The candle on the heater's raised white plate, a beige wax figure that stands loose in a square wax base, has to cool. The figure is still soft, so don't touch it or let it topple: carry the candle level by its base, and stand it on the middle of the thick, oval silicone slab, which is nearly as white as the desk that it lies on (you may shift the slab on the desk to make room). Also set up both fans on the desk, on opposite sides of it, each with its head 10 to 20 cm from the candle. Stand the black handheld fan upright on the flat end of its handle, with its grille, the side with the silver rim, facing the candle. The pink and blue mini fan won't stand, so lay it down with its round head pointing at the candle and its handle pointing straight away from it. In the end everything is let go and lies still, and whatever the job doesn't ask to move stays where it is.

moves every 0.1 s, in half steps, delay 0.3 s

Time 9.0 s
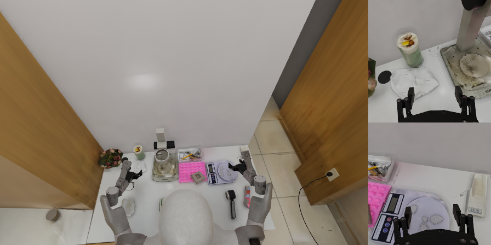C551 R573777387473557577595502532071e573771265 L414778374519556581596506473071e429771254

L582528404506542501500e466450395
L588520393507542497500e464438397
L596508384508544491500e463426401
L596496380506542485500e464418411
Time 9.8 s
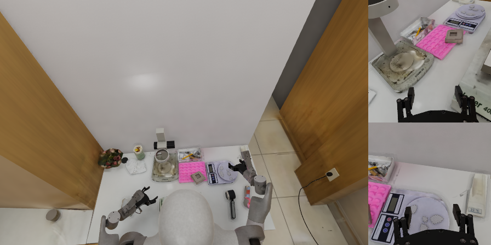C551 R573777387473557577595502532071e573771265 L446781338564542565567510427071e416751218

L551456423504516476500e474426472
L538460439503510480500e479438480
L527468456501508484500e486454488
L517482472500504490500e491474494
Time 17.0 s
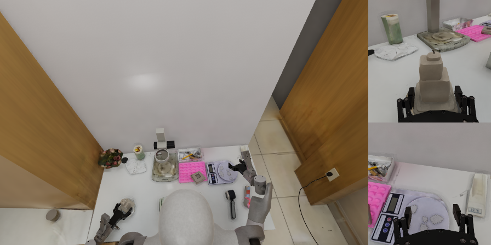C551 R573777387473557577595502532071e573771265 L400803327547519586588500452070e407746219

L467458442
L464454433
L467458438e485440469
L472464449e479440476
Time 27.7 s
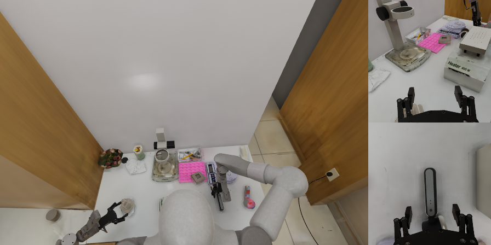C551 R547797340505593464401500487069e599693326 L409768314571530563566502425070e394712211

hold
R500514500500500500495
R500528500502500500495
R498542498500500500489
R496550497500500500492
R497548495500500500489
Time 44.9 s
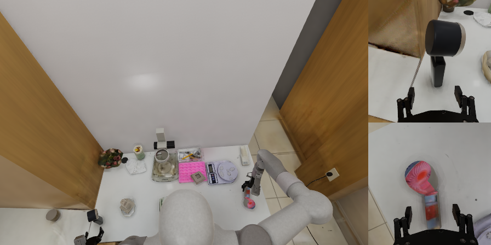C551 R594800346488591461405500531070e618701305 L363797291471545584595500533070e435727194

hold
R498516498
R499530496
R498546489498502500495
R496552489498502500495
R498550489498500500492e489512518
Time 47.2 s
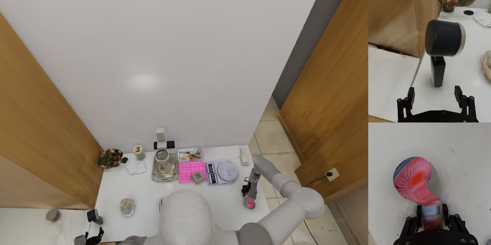C551 R593815344488591461405501531034e615705309 L363797291471545584595500533070e435727194

R443452527502516500490
R426448535502520500490
R406446544502526500490
R393446548502530500490e472466534
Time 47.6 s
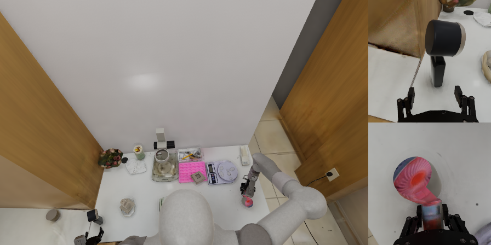C551 R588808346485591462408501539034e615702309 L363797291471545584595500533070e435727194

R385446548502530500490e468464537
R387446551502530498490
R384452542500530500490
R379458535500528500490
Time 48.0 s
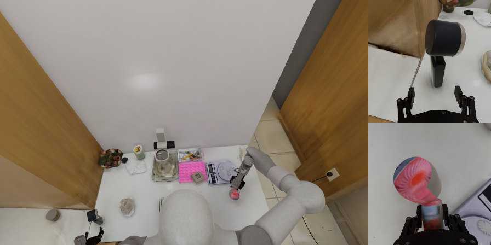C551 R571799353478591465417501556034e613698313 L363797291471545584595500533070e435727194

R375468522502526500490
R370474514502522500490
R370486501500520500490
R365492497502520500490
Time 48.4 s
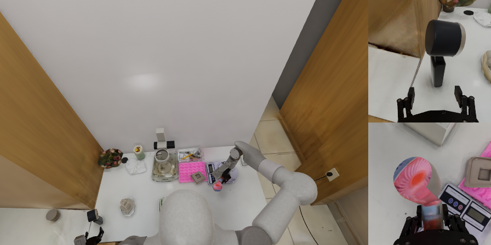C551 R545789362470591473435501576034e605693321 L363797291471545584595500533070e435727194

R364498488500518500490
R364500486500518502490
R362502486500518502490
R363502482498518500490e431538538
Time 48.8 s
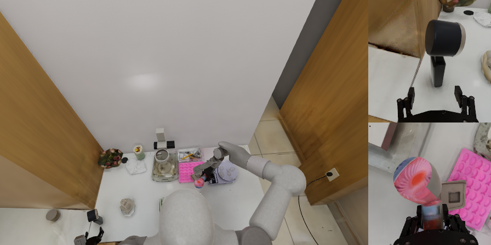C551 R519786364466592479450501586034e596692328 L363797291471545584595500533070e435727194

R365506482498516500490e426548535
R367512483500516502490
R378522480500512502490
R386528478498508502490
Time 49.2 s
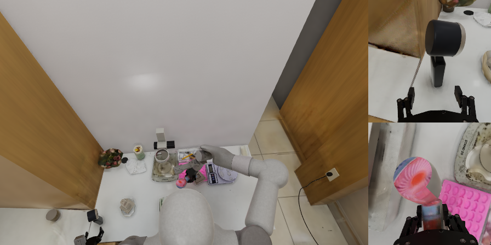C551 R492786362463592485464500593034e583696335 L363797291471545584595500533070e435727194

R399544476498506500490
R403552472e418564503
R418558471e428566496
R428560470
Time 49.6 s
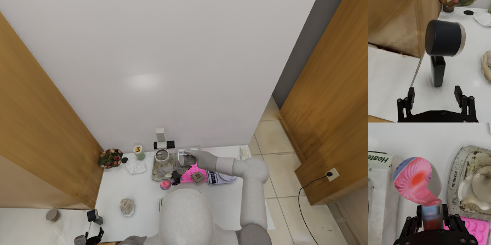C551 R469791360461591489473500596034e567705340 L363797291471545584595500533070e435727194

R447556479
R460554483
R477548490
R487542492
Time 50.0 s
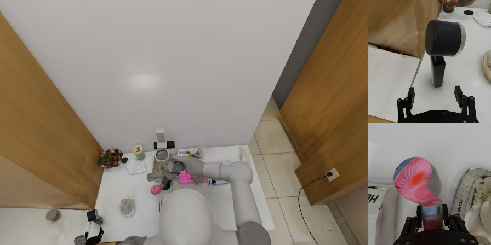C551 R455802356461591489473500596034e553715339 L363797291471545584595500533070e435727194

R494534497e492532489
R496528497e496530489
R495520493
R495514495
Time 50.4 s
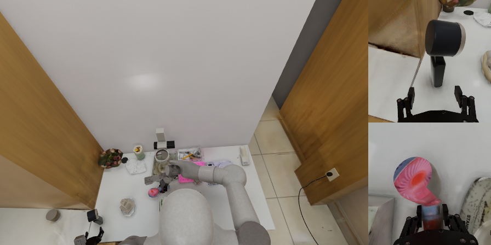C551 R451811355461592489473500596034e548721338 L363797291471545584595500533070e435727194

R496506499
hold
hold
hold
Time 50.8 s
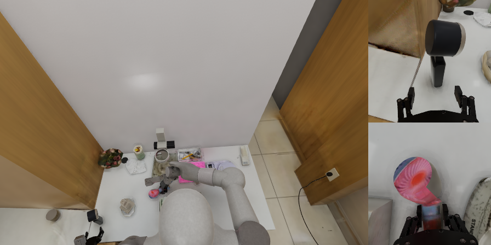C551 R450814354461591488473501596034e547725336 L363797291471545584595500533070e435727194

R498500500500500500519
R498500500500500500519
R500500500500500500516
hold
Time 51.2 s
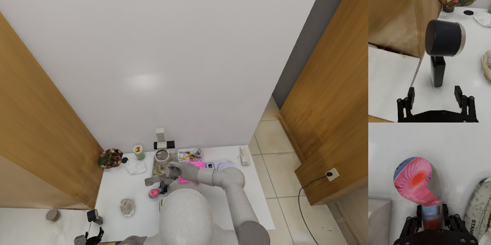C551 R450814354461591488473501596035e547725336 L363797291471545584595500533070e435727194

hold
hold
hold
R504486501
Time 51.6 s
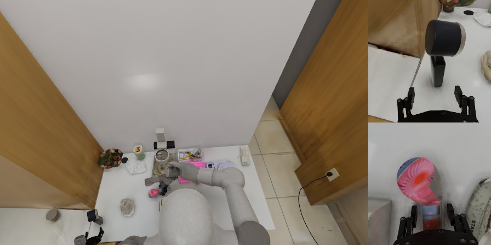C551 R450814354461591488473501596051e547724336 L363797291471545584595500533070e435727194

R506470499
R516446503500502500505
R524430504500502500505
R535418510502500502512
R541414509502500502510e560468508
R541424511502500500512e554474505
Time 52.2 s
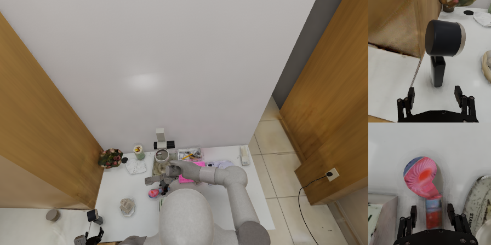C551 R452808353462592488473501596054e551721338 L363797291471545584595500533070e435727194

R533436507500500500507
R519462505
R507484505
hold
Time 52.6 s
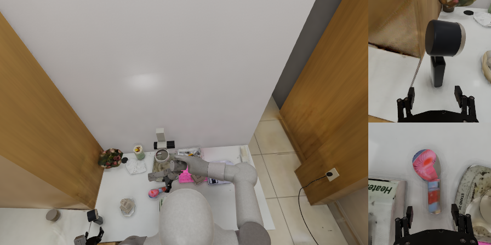C551 R460793354461591488473501596067e560715339 L363797291471545584595500533070e435727194

hold
hold
hold
hold
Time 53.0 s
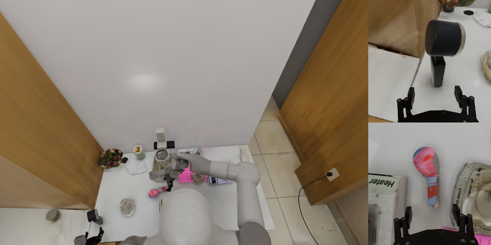C551 R461790355461592489473501596069e562713339 L363797291471545584595500533070e435727194

hold
hold
hold
hold
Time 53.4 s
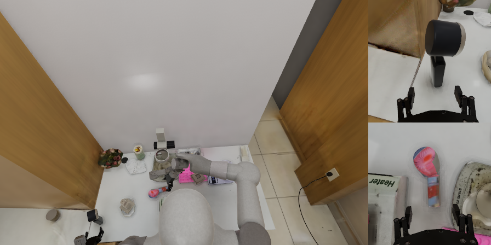C551 R461790355461592488473501596069e562713339 L363797291471545584595500533070e435727194

hold
hold
hold
hold
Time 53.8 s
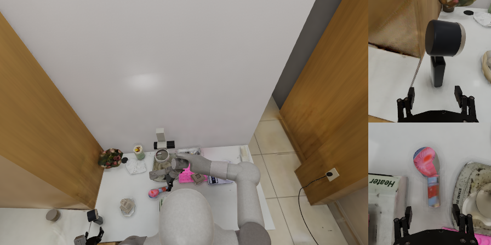C551 R461790355461592488473501596069e562713339 L363797291471545584595500533070e435727194

done
